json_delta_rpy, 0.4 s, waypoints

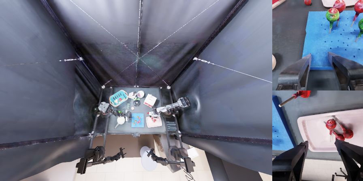R -103 -216 87, -21 15 -97, -6 -99 -14, 49. L -70 60 32, 5 -90 -44, -100 -4 -1, 31. Camera -252 44 1246, 44 -3 -90, 0 -100 3

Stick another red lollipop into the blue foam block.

{"right": {"position": {"x": -7.7, "y": -12.5, "z": 3.7}, "rotation": {"roll": -9.2, "pitch": -10.9, "yaw": -1.5}, "grip": 0.81}, "left": {"position": {"x": 0.0, "y": 2.7, "z": -3.6}, "rotation": {"roll": 0.9, "pitch": 0.3, "yaw": 0.0}, "grip": 0.49}}
